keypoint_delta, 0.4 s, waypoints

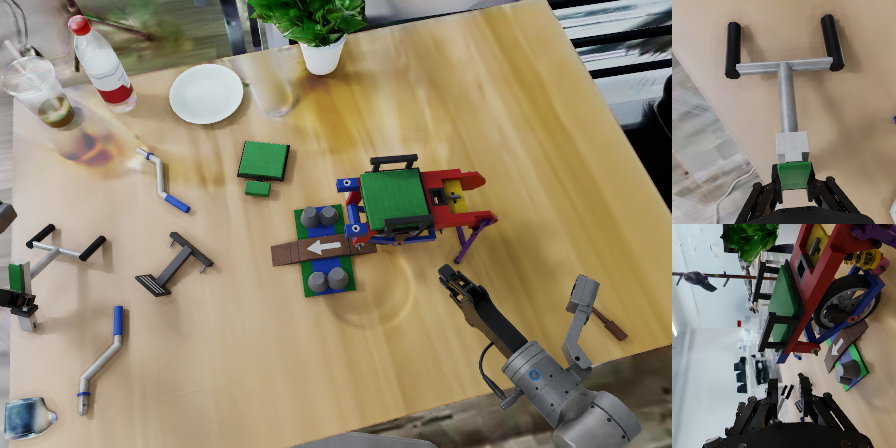R 156 693 246, -55 21 81, 22 97 -10, 20. L -507 815 254, 6 97 24, 97 0 -23, 20. Camera 878, 0 90 43, 100 0 0

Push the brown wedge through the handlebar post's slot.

R500500500499496500501504499 L500454498481501505520501496
